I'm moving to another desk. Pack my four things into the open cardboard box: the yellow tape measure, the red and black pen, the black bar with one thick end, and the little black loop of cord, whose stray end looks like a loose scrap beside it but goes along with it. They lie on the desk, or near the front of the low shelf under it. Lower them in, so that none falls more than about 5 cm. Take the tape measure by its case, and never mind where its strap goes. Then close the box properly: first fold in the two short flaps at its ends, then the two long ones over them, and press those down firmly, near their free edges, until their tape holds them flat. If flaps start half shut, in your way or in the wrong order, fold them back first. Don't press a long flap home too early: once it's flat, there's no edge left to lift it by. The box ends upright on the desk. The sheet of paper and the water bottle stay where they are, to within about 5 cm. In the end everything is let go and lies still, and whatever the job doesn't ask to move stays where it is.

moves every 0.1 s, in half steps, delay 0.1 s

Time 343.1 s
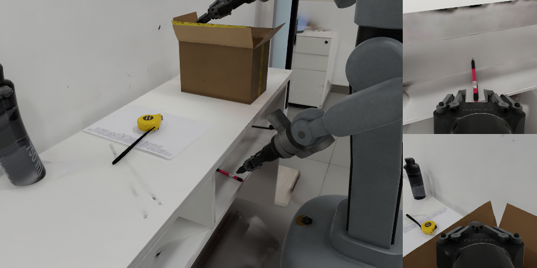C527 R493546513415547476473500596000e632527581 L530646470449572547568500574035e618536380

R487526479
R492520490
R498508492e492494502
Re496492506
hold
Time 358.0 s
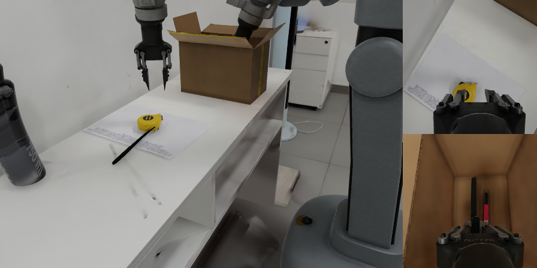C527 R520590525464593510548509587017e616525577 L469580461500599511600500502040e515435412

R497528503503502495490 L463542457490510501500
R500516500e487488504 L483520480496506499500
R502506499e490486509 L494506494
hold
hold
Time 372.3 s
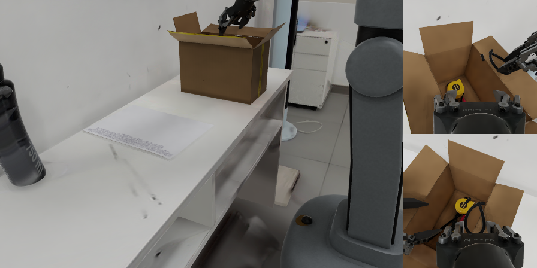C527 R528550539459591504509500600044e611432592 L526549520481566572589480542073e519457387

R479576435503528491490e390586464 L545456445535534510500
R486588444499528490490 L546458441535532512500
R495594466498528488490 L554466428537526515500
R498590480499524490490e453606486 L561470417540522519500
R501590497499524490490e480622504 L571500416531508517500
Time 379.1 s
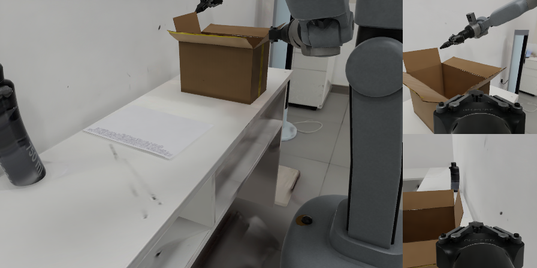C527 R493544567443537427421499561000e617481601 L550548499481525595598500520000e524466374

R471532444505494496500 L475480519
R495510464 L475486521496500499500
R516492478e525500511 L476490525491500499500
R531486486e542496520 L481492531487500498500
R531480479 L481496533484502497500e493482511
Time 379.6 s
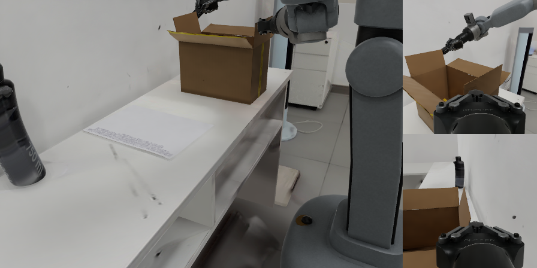C527 R493546558445540426420499560000e616481601 L543546506481534592598499521000e522459377

R536490474 L486496534486502496500e492484513
R536494476 L483498531487500498500
R538504475 L490504533485502499500
R539508477 L490506533484502497500
R536514474503500497500 L490512533484500497500
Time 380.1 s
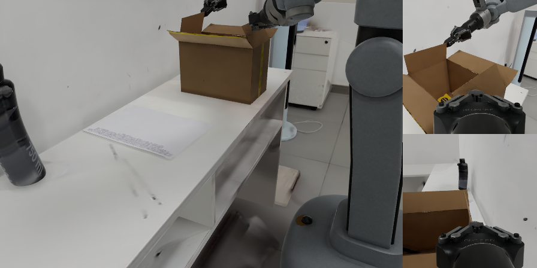C527 R501545554445539426420499559000e624480604 L540547512482546587598499520000e519455384

R531520473506500494500 L489514531485500499500
R524520469510498491500e516500503 L488520527485500499500
R515518470513498489500e507498502 L485524526487500498500
R509516470514498491500 L486528521491500499500
R509520470514498491500 L488532514494500500500
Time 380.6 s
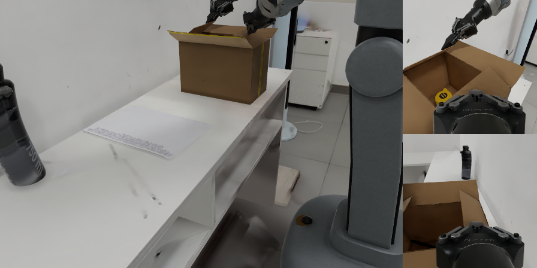C527 R505552548449552432420499560000e627479605 L537553520483557581598500520000e514452395

R508526474513498489500 L491534505
R508530474511498490500 L492530501
R508524487507498496500 L484506484497502499500
R510516497 L479482469
R520492523499502503500 L460456450501502502500e551476391
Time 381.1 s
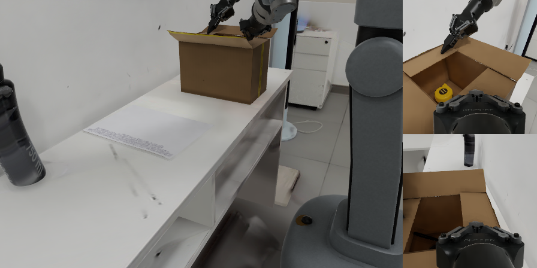C527 R507556544452558435419499559000e627477605 L534555517484558580598500519000e517452392

R531470543 L462448435501506502500e574484360
R540458565496504506500 L452448429503504501500
R542452570494504508500e573498512 L455452433504504501500
R548466577494504506500e575506509 L454464431504504501500
R548476575494504506500 L451470434504502501500
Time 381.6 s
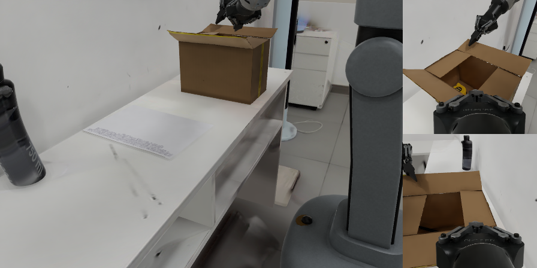C527 R517548559448554434421499561000e639476607 L525544500489557582599501512000e538456362

R545496574494504506500 L450484436506502500500
R544510576492504507500 L451492440508504499500
R533540557490504508500 L457522451508504499500
R523562539490504508500 L463548464508504499500
R507566496487500506500e488554489 L491560490505506496500
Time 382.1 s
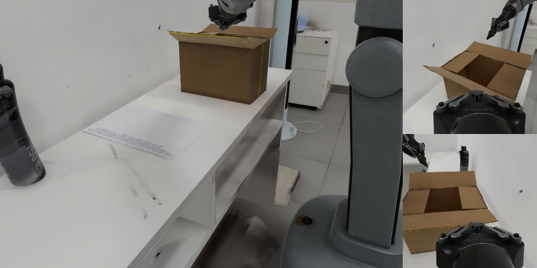C527 R526552573443544431422497563000e647480607 L516545488494550586600501507000e559478346

R498538486492500502500e489538493 L496542499
R487530473492498502500 L502540506500504500500e504552505
R479514469491498505500 L512534523506502498500
R479514456491498505500 L516522537505502496500
R489502474 L507506523
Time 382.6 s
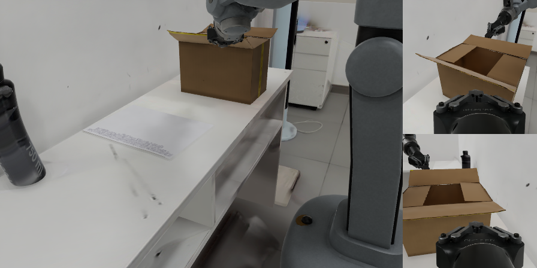C527 R523560566442537427421500562000e643487606 L517554492497549587600500503000e555482349

R498498492 L502500508
hold
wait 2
R499482498 L501488504
R499466498 L505474509
R494456496 L509466516
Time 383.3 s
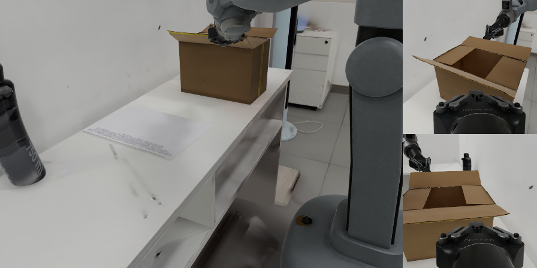C527 R523557565442536427421500562000e643487606 L518552493497548588600499503000e556486350

R493454492 L513466519
R491458484 L514468523
R489460480 L515470527
R486466475 L516476530
R484468471 L521480531498500501500
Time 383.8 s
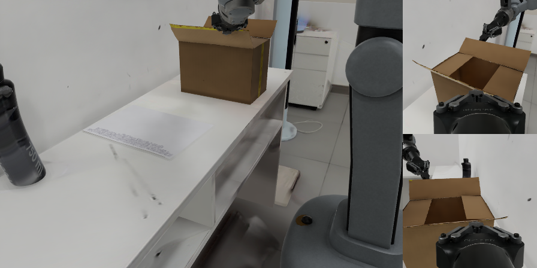C527 R520548562442536427422499562000e645484606 L520546499497549587600499503000e555488351

R483474468503500497500 L520484529492500501500
R483476466505500496500e498500501 L521482531487502500500
R480480458515500489500e492492501 L521486537479502499500
R478486452523500480500 L524488543472502499500
R476482447531498477500 L527490550468502500500e357396572
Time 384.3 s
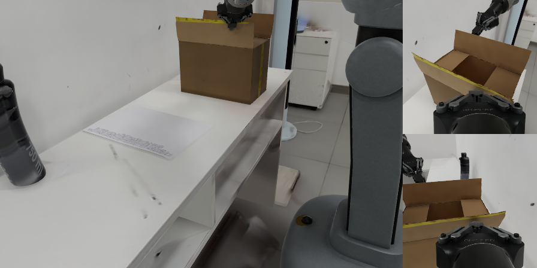C527 R516545555445549433423501564000e642481607 L525544507498562578600498504000e547494359

R476490451534498476500 L524504543461502502500e332314599
R479500450534498474500 L519524532456500502500e342288621
R480508452535500472500 L511534522449498504500e355284644
R482516458530500476500 L497546509447496507500e380298647
R481520462525498481500 L480552496449494510500e407320640
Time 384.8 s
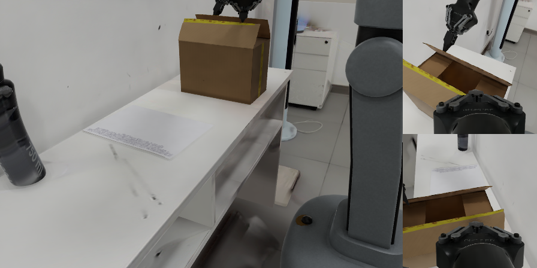C527 R510546544459578452424500565000e627473605 L535543519505574567600494500000e524476377

R487530473518498486500 L469554489460494513500e442364612
R487530479514500491500 L476542497480496511500e472428570
R491534490507502496500e467476488 L494538500492498502500
R493532492e474474492 L501530504
R501538496 L503530501
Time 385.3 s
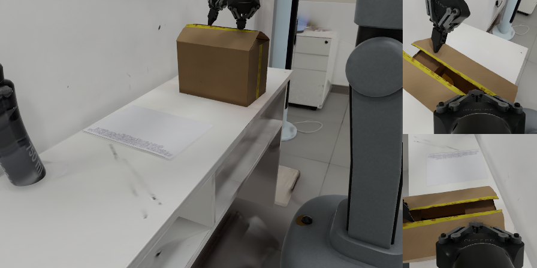C527 R506551539464584459424499565000e616469602 L532552519498585553600500503000e514456396

R503542495 L504536499e493478530
R500500500500500500500 L500500500500500500500
R500500500500500500500 L500500500500500500500
L494488506
hold
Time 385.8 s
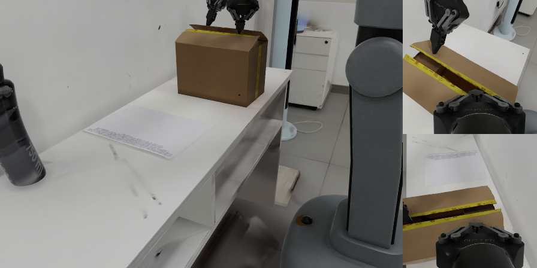C527 R506551540463584459424499565000e615468602 L531552520497584554600501504000e513454397

hold
Le500518494
L502490493
L502478487e510464491
L502466480e513444487
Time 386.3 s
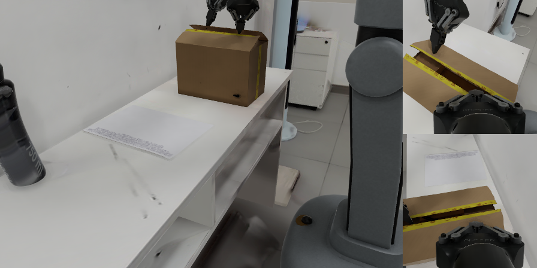C527 R506551539463584459424499565000e615467602 L531551519498584555600500504000e514454395

Re492464496 L501464477
Re490456495 L495476472
R500502506 L488486468
R500494500 L481504473e513472483
R501488497 L479518482e508468499
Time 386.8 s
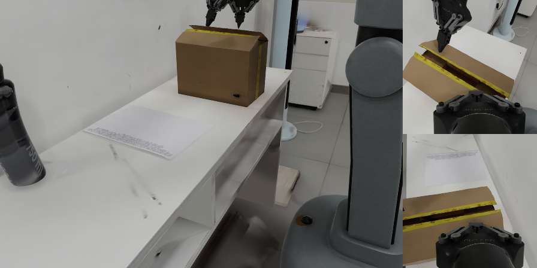C527 R506551539463584459424498565000e613462601 L530546513498584555600500504000e517447390

R499494492e489458493 L488526495
R499504485e482456489 L501528508
R498520488 L509528514
R497528490 L508530510e490486539
R498532494 L502530508e491484537
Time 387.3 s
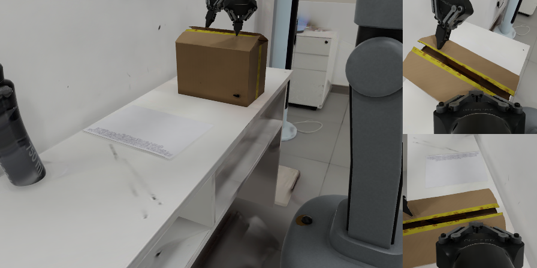C527 R505553536463584459424498565000e611459600 L529553514498583555600500504000e516444394

R497532499e482482489 L501530502
R498538501e479480488 L502536499
R503542503 L501540496
R504526505 L501524496
R501510508 L501512496
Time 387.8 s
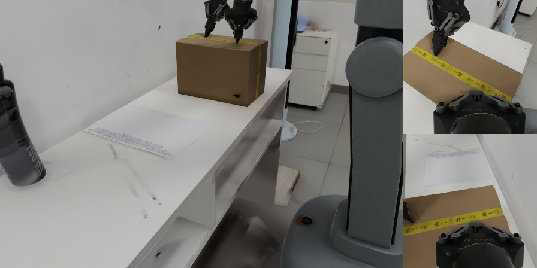C527 R504558535463583458424498564000e608460599 L529557515497583556600501504000e515444399

R500500500500500500500 L500500500500500500500
L500500500
hold
R501502504
R501502504
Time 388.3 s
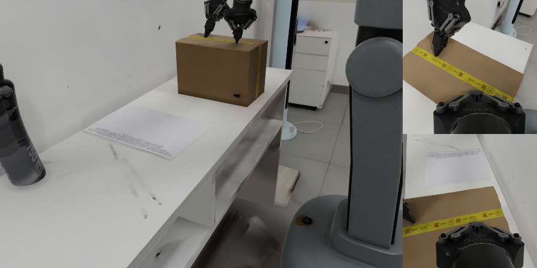C527 R504558534463583458423498564000e608460599 L529558515497583556600501504000e515444399

R499502504e503504501
R499502504e503508503
hold
hold
hold
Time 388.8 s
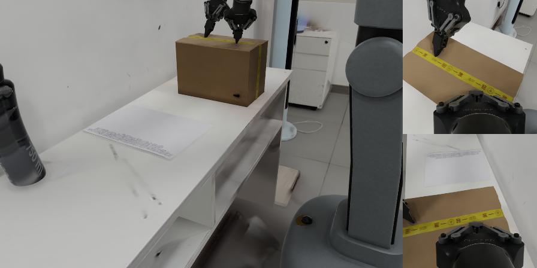C527 R504558534463583458423498564000e609459599 L529558515497583556600501504000e516443397

R504478507500500500540 L502478493498500501540
R510456511500500500540 L501456485498500501540
R521430527501500502540 L501430470502500499540
R532416534499500503540 L502420453502500499540
R545428555499500503540e569450519 L504434429503500501540
R557446566501498502540e578458519 L508450413503502501540e575502381
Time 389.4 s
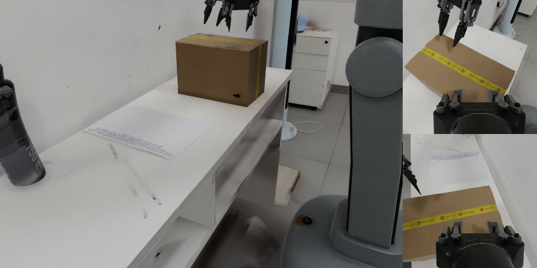C527 R513544545463583459424499565073e620452602 L529543502497584555600501504072e525441381

R552468557500500500535 L509470425502500499537e566504407
R536476539500500500522 L505476450503500501524
R517486513501498502511 L505488475500500500512
R504490501 L503492495
R500494494 L501496502
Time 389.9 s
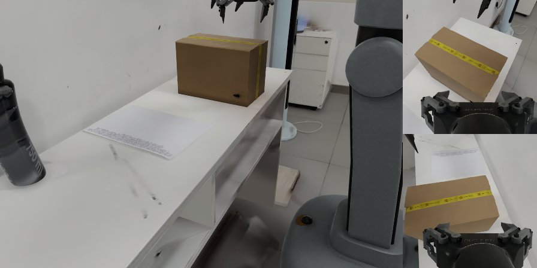C527 R520540552463584459424499565102e629448605 L530540492498583555600500504102e534443366

R499494496 L499496504
R497494497 L499496504
R497494497 L499496503
R499496496
R499496498
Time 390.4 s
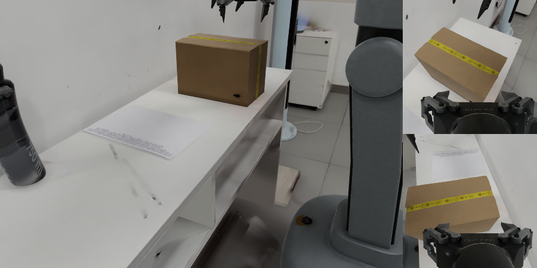C527 R520540552463583459424498565102e629448605 L530540493498583555600500504102e534443366

hold
hold
hold
hold
hold
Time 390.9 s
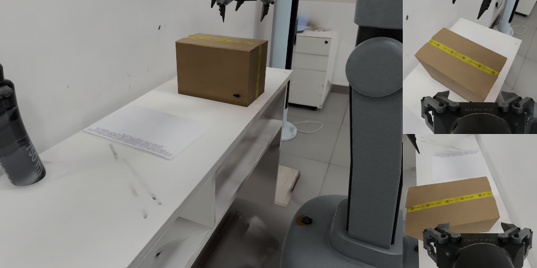C527 R519540552463583459424498564102e630448605 L530539493498583555600500504102e534443366

hold
hold
hold
hold
hold
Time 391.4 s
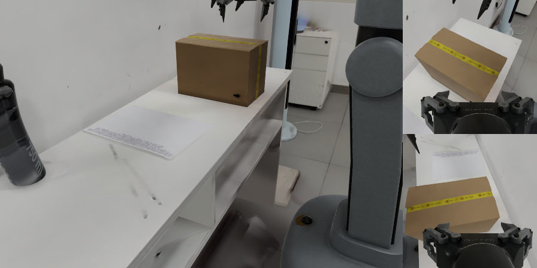C527 R519540552463583459424498564102e630448605 L530539493498583555600500504102e534443366

hold
hold
hold
hold
hold
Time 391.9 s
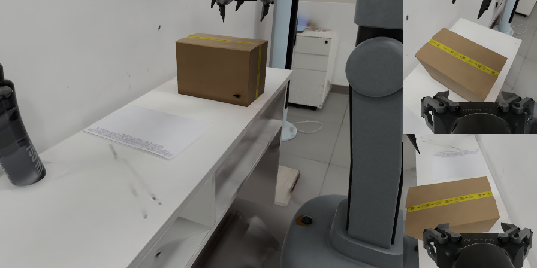C527 R519540552463583459424498564102e630448605 L530539493498583555600500504102e534443366

done
